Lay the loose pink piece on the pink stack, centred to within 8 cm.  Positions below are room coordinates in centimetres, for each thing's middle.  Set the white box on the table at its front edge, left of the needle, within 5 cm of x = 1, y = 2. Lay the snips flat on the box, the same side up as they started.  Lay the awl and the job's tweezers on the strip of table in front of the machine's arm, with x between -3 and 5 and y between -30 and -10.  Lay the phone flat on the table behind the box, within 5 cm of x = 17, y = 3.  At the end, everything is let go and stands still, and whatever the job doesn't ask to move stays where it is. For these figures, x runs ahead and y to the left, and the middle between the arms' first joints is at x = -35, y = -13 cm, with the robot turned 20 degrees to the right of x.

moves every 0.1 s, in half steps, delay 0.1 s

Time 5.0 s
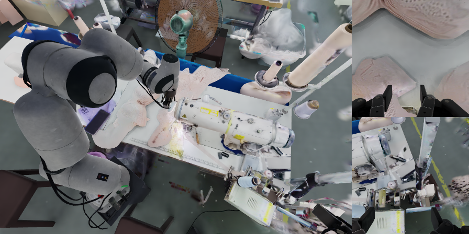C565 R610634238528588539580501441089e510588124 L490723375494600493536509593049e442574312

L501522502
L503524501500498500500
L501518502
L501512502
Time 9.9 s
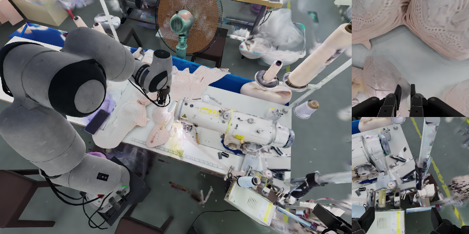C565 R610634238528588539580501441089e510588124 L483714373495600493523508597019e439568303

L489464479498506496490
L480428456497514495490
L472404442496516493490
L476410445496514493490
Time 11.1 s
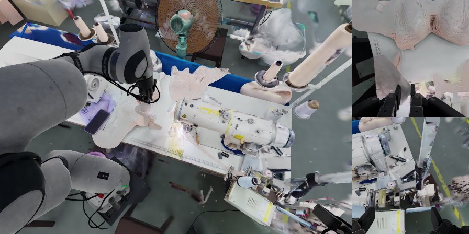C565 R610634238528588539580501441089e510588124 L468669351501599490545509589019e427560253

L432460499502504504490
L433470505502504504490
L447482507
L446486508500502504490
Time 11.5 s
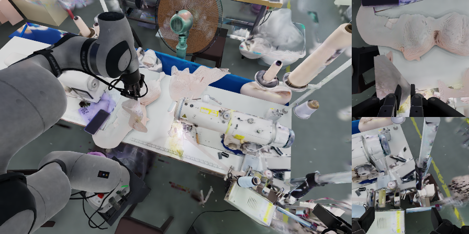C565 R610634238528588539580501441089e510588124 L457662351499600491548508587019e425562245

L438490511
L449492510501502502490
L452500511
L445506515502504504490
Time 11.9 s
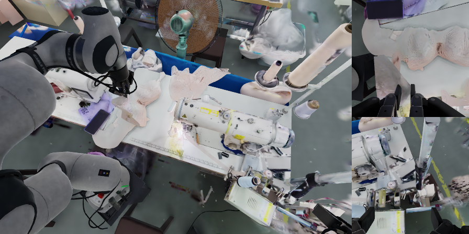C565 R610634238528588539580501441089e510588124 L444659353497600492549509587019e425562244

L454506515
L459514521
L453522527500504500490
L459518521
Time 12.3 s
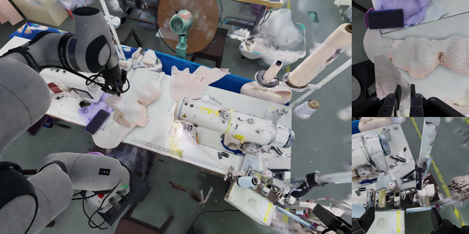C565 R610634238528588539580501441089e510588124 L435661356496600492551509586019e425562246

L475518526
L484518535499502503490
L486534552
L498538557
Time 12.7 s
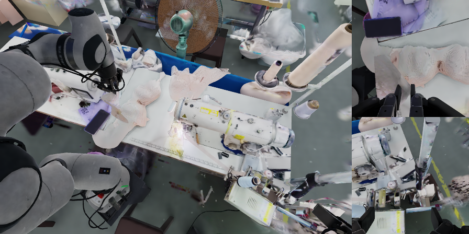C565 R610634238528588539580501441089e510588124 L429666363496600492552509585019e425560254

L513536556497500504490
L517536554
L514526540
L516526539497500504490
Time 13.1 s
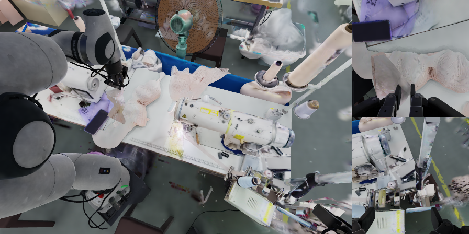C565 R610634238528588539580501441089e510588124 L432674374495599490552511585019e426559271

L519528542496500505490
L523534549494500505490
L521538550494500505490
L521534550496500505490
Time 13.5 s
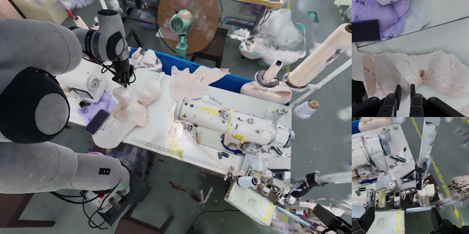C565 R610634238528588539580501441089e510588124 L436681382493599486552515584019e427561284

L522530543
L522536543494500505490
L521536545494500505490
L522534543494500505490
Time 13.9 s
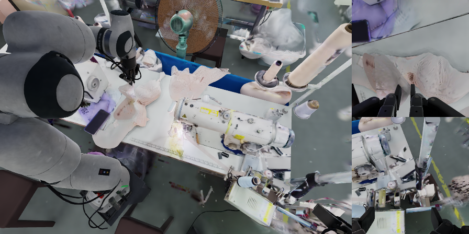C565 R610634238528588539580501441089e510588124 L441688391490598483551519584019e429565298

L520538544494500505490
L519538542494500505490
L521538541494500505490
L520542539494498505490
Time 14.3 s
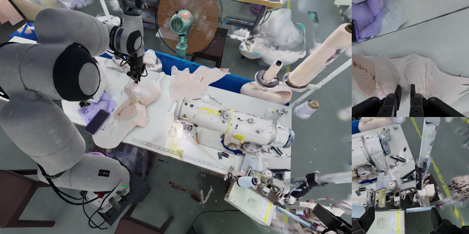C565 R610634238528588539580501441089e510588124 L446697400488597479551525582019e432572311

L519536537494498505490
L519536537494500505490
L510522524496500505490
L505514518497500504490
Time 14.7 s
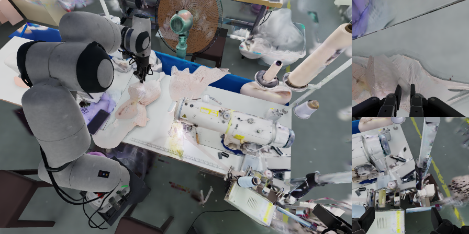C565 R610634238528588539580501441089e510588124 L450705407486596474550529581019e435581322

L504512516497500504490
L507520519
L506520517497500504490
L502510512
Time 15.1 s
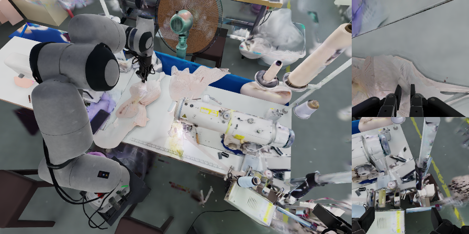C565 R610634238528588539580501441089e510588124 L452708410485595472550532581019e436585327

L504508512497500504490
L504510512
L504512512
L501510511499500503490
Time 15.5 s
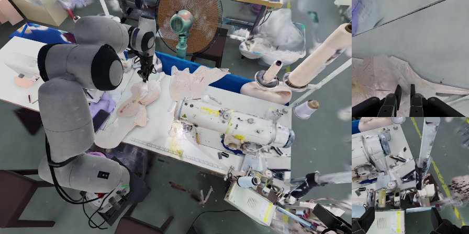C565 R610634238528588539580501441089e510588124 L453710412484594471549533580019e437588329

L501506506
L500502504
hold
L496500500
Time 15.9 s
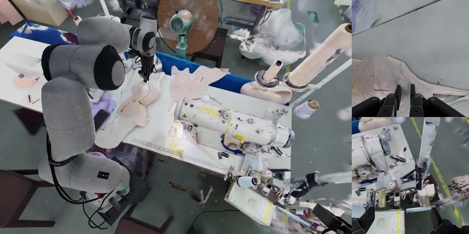C565 R610634238528588539580501441089e510588124 L454711413484594471549534580019e438590331

hold
hold
hold
hold
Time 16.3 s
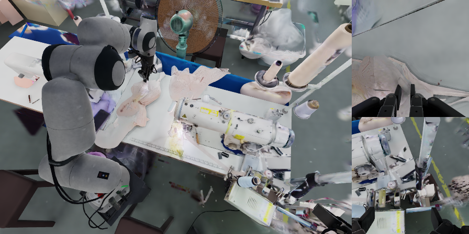C565 R610634238528588539580501441089e510588124 L453711413483594471549534580019e438590331

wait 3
L500500500498500501540
L500500500498500501540
L501500502500500500540
L501502502500500500540
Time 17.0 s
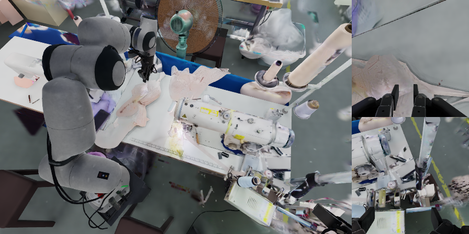C565 R610634238528588539580501441089e510588124 L453711413482594470549535580032e438590331

L500502500500500500540
L500500500500500500540
L501500502500500500531
L501500502500500500522
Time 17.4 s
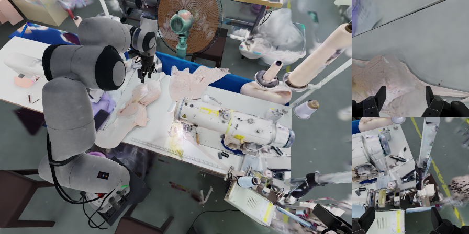C565 R610634238528588539580501441089e510588124 L453711413482594470549535580072e438590331

L500500500500500500511
hold
hold
hold
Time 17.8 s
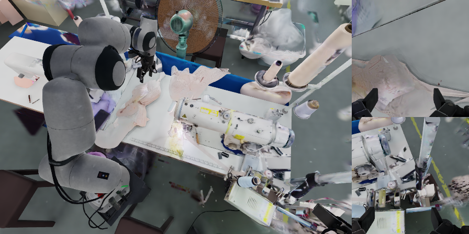C565 R610634238528588539580501441089e510588124 L453711413482594470549535580089e438590330

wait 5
L505456513
L507412528
L497388520503510496500
L483404502505520493500
L462450475508526489500
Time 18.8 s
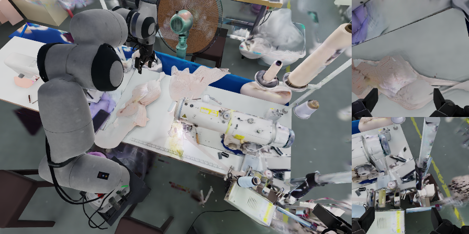C565 R610634238528588539580501441089e510588124 L453694417482595473554532578089e437586326

L451474462511530487500
L448500452513530486500
L450506451514532488500
L472506472508518494500
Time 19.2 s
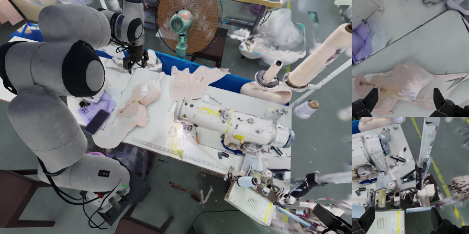C565 R610634238528588539580501441089e510588124 L443688409486598484572521566089e432573313

L473510473508518494500
L466516468509528491500
L467514467508518494500
L468512465510516493500
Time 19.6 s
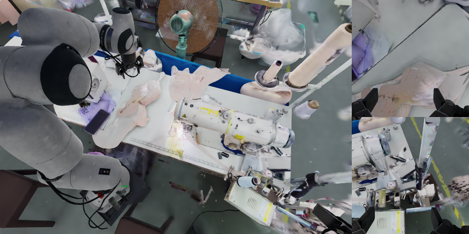C565 R610634238528588539580501441089e510588124 L435691402489599492583514554089e428567304

L471516470511526490500
L468518469509518491500
L463516467510518493500
L469516471510528493500
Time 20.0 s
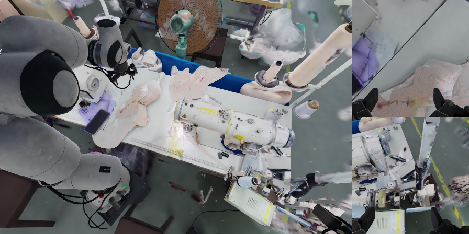C565 R610634238528588539580501441089e510588124 L428693396493600500590506542089e426563295

L471518470508518494500
L464518469510518493500
L467520472512528492500
L470518473510518493500
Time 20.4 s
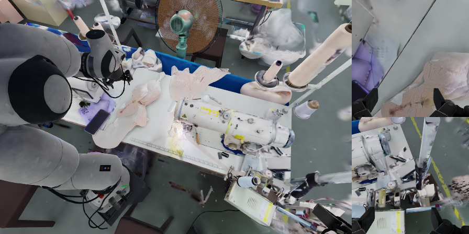C565 R610634238528588539580501441089e510588124 L422697389498600507597500526089e424562290

L465518471511518495500
L470520473512528494500
L469520475510518493500
L467520474512518496500
